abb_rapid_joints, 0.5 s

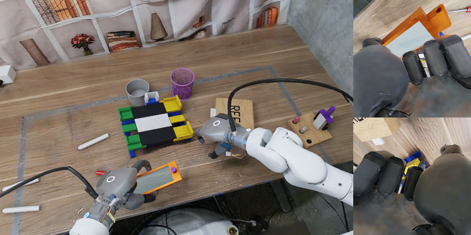R joints -66 -57 -22 -143 -56 -19 46, 407 -114 101, 6 1 -100, -97 -22 -6, 38, tips -37 -146 229, -32 -190 229, -10 -145 131, 11 -149 125, 27 -153 115. L joints 103 41 -3 -155 45 19 -28, 323 86 154, 7 -53 -85, 100 7 4, 56, tips -35 133 238, -35 201 238, -4 146 139, 19 148 135, 33 153 123. Camera 48 86 875, 53 -15 -83, -27 -96 0
T_ROB_R: MoveAbsJ [-65.8,-56.6,-22.0,-143.0,-56.4,-18.8,46.1], vmax, fine, tool0;
T_ROB_R: g_MoveTo 37.6;
T_ROB_R: Set_thumb [-36.6,-145.5,228.7];
T_ROB_R: Set_index [-31.8,-189.6,228.8];
T_ROB_R: Set_middle [-9.7,-144.7,131.2];
T_ROB_R: Set_ring [10.7,-148.9,125.2];
T_ROB_R: Set_little [27.2,-152.7,114.7];
T_ROB_L: MoveAbsJ [102.5,40.7,-2.7,-154.9,45.4,19.4,-28.1], vmax, fine, tool0;
T_ROB_L: g_MoveTo 56.1;
T_ROB_L: Set_thumb [-34.5,133.0,237.8];
T_ROB_L: Set_index [-34.6,200.6,237.6];
T_ROB_L: Set_middle [-3.8,145.9,139.3];
T_ROB_L: Set_ring [18.6,147.9,135.2];
T_ROB_L: Set_little [32.7,152.7,122.8];

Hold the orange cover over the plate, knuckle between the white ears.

T_ROB_R: g_MoveTo 39.6;
T_ROB_R: Set_thumb [-36.3,-146.3,228.5];
T_ROB_R: Set_little [27.2,-152.8,114.6];
T_ROB_L: MoveAbsJ [117.5,29.7,-12.2,-164.6,36.3,13.2,-19.2], vmax, fine, tool0;
T_ROB_L: g_MoveTo 13.4;
T_ROB_L: Set_thumb [-34.6,132.8,237.8];
